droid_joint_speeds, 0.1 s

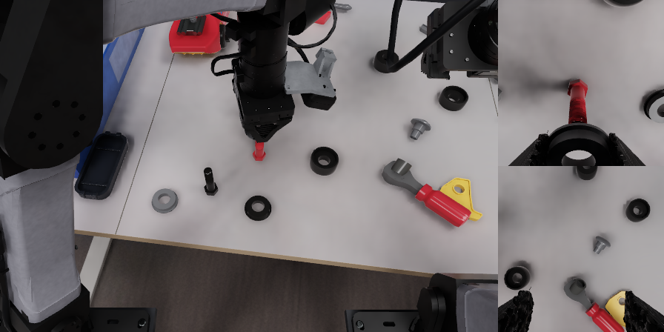R joints -1 64 67 -63 1 0, 268 -235 221, 51 -2 -86, -3 -100 1, 61. L joints -41 113 92 -69 0 38, 282 -13 85, -1 1 -100, -98 -19 1, 39. Camera -84 -3 555, 53 1 -85, 1 -100 -1

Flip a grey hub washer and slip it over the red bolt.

[0.00, 0.00, 0.00, 0.00, 0.00, 0.00, 0.35, 0.00, -0.01, 0.01, -0.02, 0.00, 0.01, 1.00]
